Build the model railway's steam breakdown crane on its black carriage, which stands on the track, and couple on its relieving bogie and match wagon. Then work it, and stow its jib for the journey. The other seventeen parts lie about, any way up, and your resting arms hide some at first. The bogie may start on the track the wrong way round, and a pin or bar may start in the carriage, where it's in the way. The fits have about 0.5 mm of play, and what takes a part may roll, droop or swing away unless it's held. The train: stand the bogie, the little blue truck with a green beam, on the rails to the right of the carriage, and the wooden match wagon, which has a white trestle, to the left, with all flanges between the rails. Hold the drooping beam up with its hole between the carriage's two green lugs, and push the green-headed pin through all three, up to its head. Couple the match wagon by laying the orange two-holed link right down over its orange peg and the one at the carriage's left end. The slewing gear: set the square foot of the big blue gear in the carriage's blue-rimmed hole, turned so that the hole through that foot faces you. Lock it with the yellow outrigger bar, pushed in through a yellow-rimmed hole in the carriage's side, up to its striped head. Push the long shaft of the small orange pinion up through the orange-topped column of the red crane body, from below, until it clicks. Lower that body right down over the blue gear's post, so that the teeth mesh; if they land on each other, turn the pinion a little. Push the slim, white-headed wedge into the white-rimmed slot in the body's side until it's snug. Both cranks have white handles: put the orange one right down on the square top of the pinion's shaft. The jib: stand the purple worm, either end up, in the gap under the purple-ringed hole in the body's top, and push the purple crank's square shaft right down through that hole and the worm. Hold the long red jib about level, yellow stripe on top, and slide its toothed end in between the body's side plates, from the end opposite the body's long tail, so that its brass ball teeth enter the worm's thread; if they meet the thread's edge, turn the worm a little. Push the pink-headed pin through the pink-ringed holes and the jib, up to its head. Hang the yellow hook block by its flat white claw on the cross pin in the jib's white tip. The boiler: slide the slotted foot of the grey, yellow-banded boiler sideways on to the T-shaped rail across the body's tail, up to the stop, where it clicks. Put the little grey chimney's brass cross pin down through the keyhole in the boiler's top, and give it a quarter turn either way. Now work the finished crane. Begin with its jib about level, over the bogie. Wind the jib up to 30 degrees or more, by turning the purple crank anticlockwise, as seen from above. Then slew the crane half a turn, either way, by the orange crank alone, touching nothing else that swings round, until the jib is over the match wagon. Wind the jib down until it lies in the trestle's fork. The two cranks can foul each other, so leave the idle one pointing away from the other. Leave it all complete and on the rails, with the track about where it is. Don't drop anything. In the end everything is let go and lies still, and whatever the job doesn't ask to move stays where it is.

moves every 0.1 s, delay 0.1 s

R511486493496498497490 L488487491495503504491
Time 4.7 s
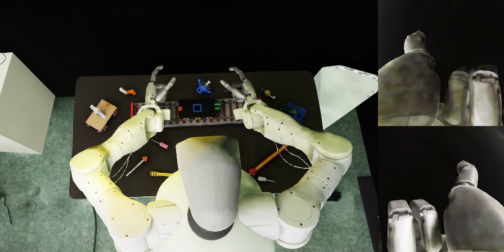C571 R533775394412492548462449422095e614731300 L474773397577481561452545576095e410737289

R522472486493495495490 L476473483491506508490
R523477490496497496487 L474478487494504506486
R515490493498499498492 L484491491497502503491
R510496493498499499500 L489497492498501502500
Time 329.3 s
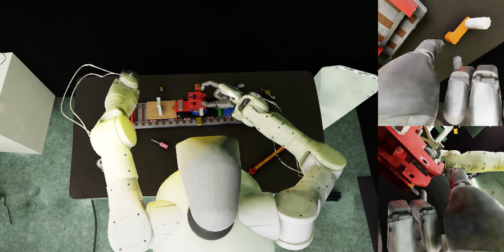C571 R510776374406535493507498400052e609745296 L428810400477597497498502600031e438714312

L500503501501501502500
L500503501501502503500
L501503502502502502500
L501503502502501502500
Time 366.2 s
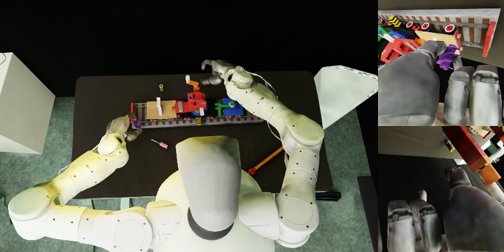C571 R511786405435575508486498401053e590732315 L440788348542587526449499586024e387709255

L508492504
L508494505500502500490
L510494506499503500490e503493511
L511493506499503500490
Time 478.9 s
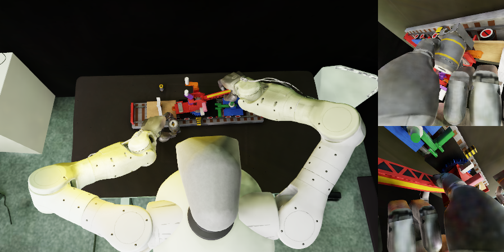C571 R532779379483598501514504401013e601690312 L478788346551585514474500597041e393717273

L507499504
L505500505500501500490
L505501508500502500490
L506501508
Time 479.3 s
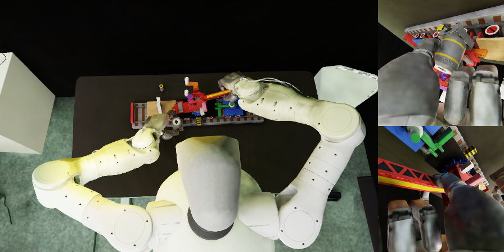C571 R532779379483598501514504401013e601690312 L481788348551585513476499597041e395718277

L505501507500502501490
L505501506
L505500505500502500490
L505500504e505494509
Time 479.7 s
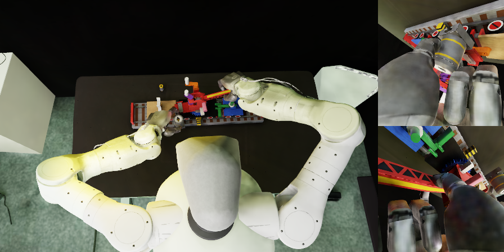C571 R532779379483598501514504401013e601690312 L482789351550585512478499597041e397718280

L504500504e505493509
L504499505500501500490
L503500504
L503500503500501501490
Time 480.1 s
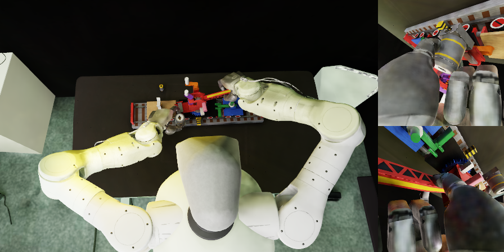C571 R532779379483598501514504401013e601690312 L484789353550586511479500598041e398716283

L503500503
L503500503500501500490
L502500503
L502500503e504493506
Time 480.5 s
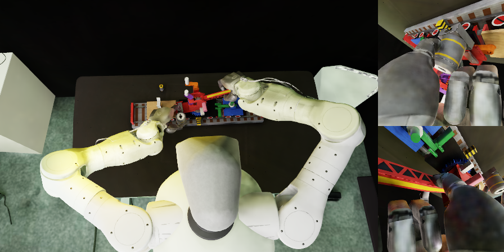C571 R532779379483598501514504401013e601690312 L484789354550586511479500598041e399716284

L503500503500501500490e505492507
L503499504
L503500503500502500490
L503500503
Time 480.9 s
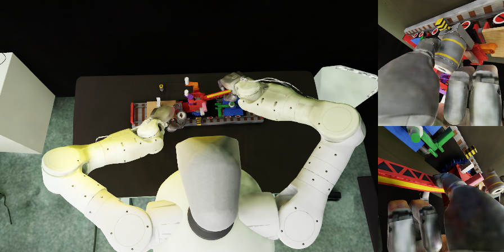C571 R532779379483598501514504401013e601690312 L485790355550586510481500598041e401714286

L503500503
L502500502
Le503494504
Le502494503
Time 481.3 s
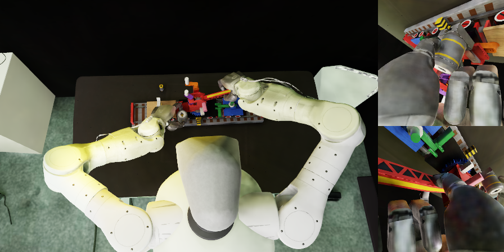C571 R532779379483598501514504401013e601690312 L486790356550586509481500598041e401714287

hold
hold
hold
hold
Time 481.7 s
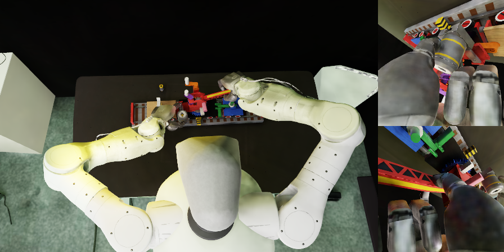C571 R532779379483598501514504401013e601690312 L486790356550586509481500598041e402713288

hold
L500500501
L499500503
L499500503501499500490
L499500502
L499500502
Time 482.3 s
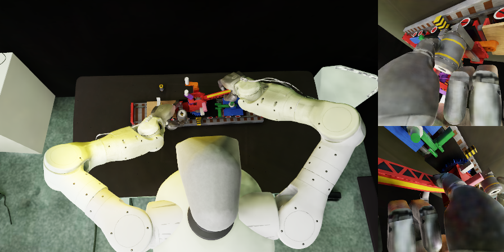C571 R532779379483598501514504401013e601690312 L485790357550586511481499598041e402713288

L500500503e504492505
L500500503e505490506
L500499504
L500500503
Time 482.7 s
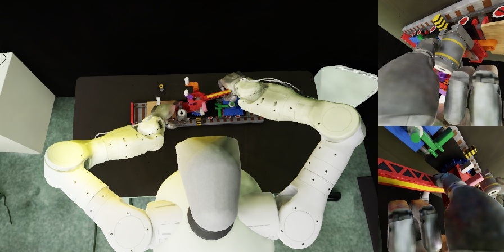C571 R532779379483598501514504401013e601690312 L485790358550586511481499598041e403711290

L500500503
L499500503
L500500500
hold
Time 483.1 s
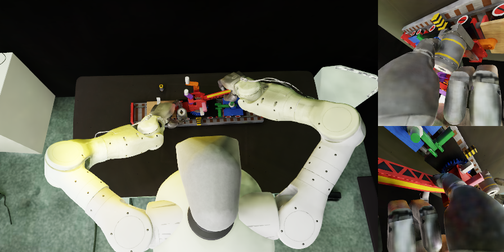C571 R532779379483598501514504401013e601690312 L485790359550586510481499598041e403711290

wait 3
L499500502
L499500504
L499500504
L500500500
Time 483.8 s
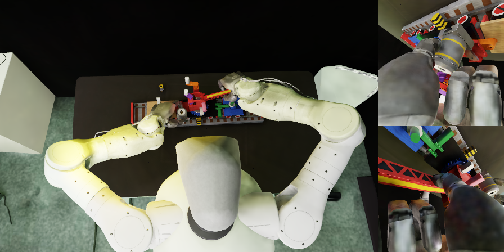C571 R532779379483598501514504401013e601690312 L485790360550586511481499598041e403711290

L500500500
hold
hold
hold
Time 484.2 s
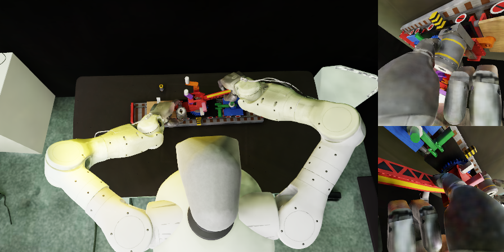C571 R532779379483598501514504401013e601690312 L485790360550586511481499598041e403711290

hold
L500500501
L500500503
L500500504
L500500503
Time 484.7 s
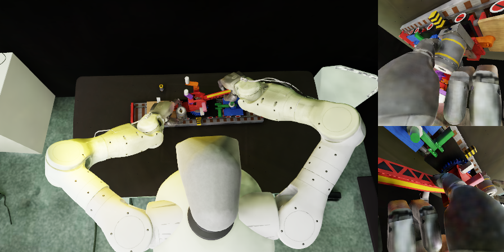C571 R532779379483598501514504401013e601690312 L485790361550586511481499598041e404710291

L500500503
L500500503e505492505
L500500503e506491506
L500500503
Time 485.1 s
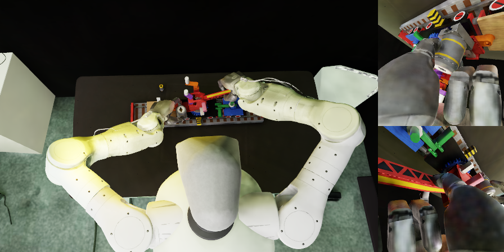C571 R532779379483598501514504401013e601690312 L484790362550586511481499598041e405709292

L500500503
L500500500
L500500500
hold
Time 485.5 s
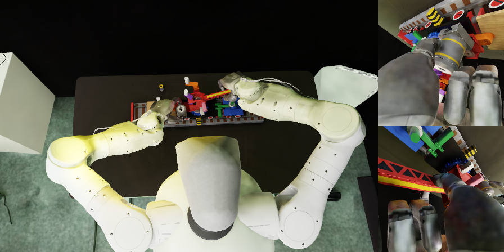C571 R532779379483598501514504401013e601690312 L484790363550586511481499598041e405709292

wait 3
L500500502
L499499503
L499499503
L500500503
L500500503
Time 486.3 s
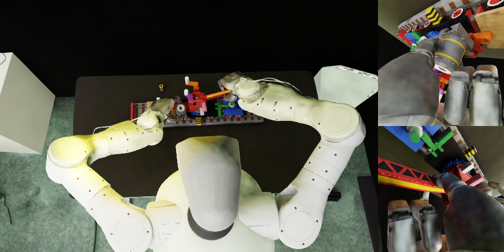C571 R532779379483598501514504401013e601690312 L484790364550586511481499598041e406708293

L500500504e505492505
L500500500
L500500500
hold
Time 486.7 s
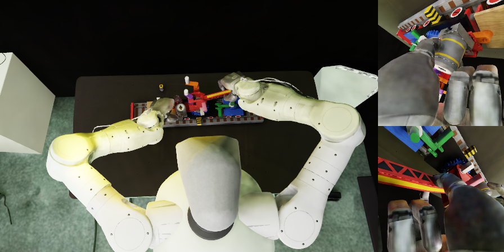C571 R532779379483598501514503401013e601690312 L484790364550586510481499598041e407707294

hold
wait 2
L500500500500500500514
hold
L500500500500500500496
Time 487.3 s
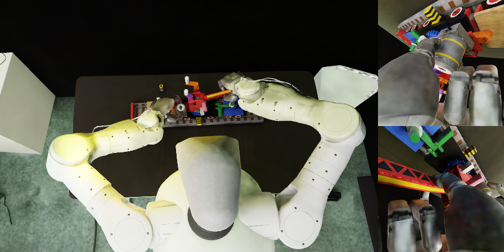C571 R532779379483598501514504401013e601690312 L484790364550586511481499598048e407707294

L500500500500500500489
L500500500500500500495
hold
hold
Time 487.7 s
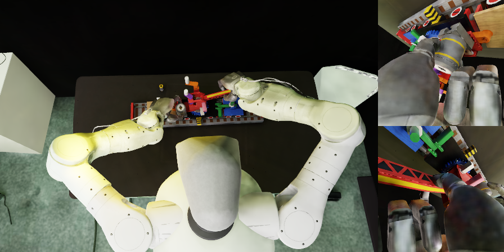C571 R532779379483598501514504401013e601690312 L484790364550586511481499598042e407707294

hold
L498500500500500500516
L497499499500500500516
L498499499499500500509
L499500499
L496496499
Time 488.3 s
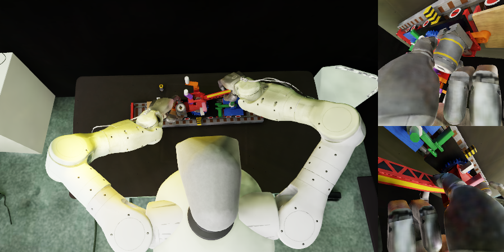C571 R532779379483598501514504401013e601690312 L483790364550586510481500598053e406705293

L493492499e498488497
L488482498e493482491
L486471498
L489465496503503502495
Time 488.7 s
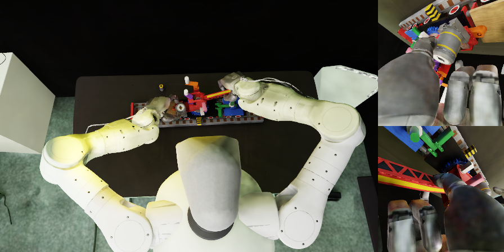C571 R532779379483598501514504401013e601690312 L479782363550586510481500598053e404701289

L495461494507506505495
L499471493510508508489
L501483493511510510491e501482494
L503493492511511510488e504484499
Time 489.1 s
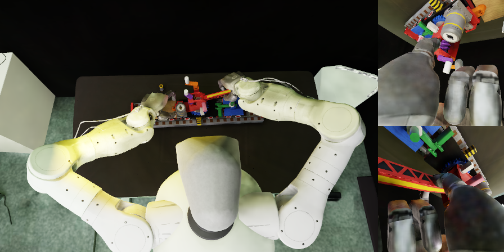C571 R532779379483598501514504401013e601690312 L478770360541590516493486599041e401694284

L505497492512512510493
L505504491511511510488
L505508491511510510492
L503506494507506506500
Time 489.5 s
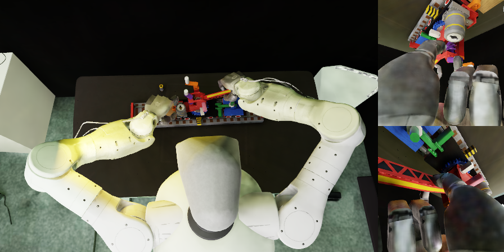C571 R532779379483598501514504401013e601690312 L480771357530592525513470594023e402691285

L503507496505505504492
L504511495506507506491
L504513494507508507500
L502508497505504504500
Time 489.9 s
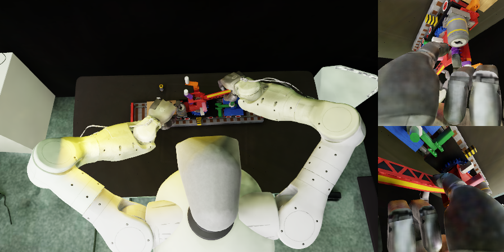C571 R532779379483598501514504401013e601690312 L482775355525592531525463590014e405691287

L502509498504503503495
L503512497505505505494
L503514496505506505500
L502513497505506505500e500512505
